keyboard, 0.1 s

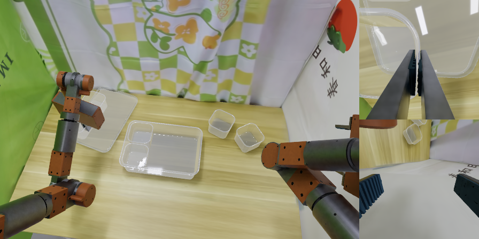R 373 575 275, 6 83 56, 9 -56 82, 88. L -348 895 517, -5 100 3, 92 6 -38, 2. Camera 953, 0 85 52, 100 0 0

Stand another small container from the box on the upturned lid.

L> f1 x2
